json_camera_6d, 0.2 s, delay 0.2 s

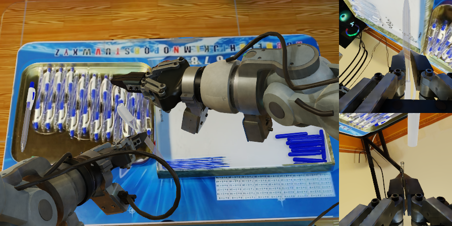R -83 -50 874, -89 -7 46, -38 66 -64, 3. L -47 39 917, 49 -31 81, -79 23 57, 9. Camera 916, 0 -51 -86
{"right": {"position": [-0.083, -0.050, 0.874], "rotation": [0.260, 0.744, 0.615, -0.382, 0.664, -0.642], "gripper": 0.003}, "left": {"position": [-0.047, 0.039, 0.917], "rotation": [0.362, 0.922, 0.137, -0.792, 0.227, 0.567], "gripper": 0.009}}

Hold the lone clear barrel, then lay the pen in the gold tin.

{"right": {"position": [-0.091, -0.038, 0.873], "rotation": [0.241, 0.745, 0.623, -0.374, 0.663, -0.648], "gripper": 0.000}, "left": {"position": [-0.047, 0.039, 0.917], "rotation": [0.368, 0.920, 0.135, -0.790, 0.232, 0.568], "gripper": 0.000}}
